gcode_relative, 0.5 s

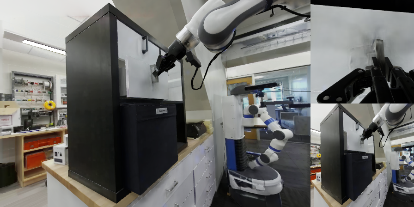R 706 23 508, 83 0 -56, -5 100 -7, 14. Camera 378 523 342, 57 -82 4, -82 -57 -5

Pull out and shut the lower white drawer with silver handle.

G91 G1 X-49.8 Y-0.5 Z0.1 A0.0 B0.0 C0.0 S0.0
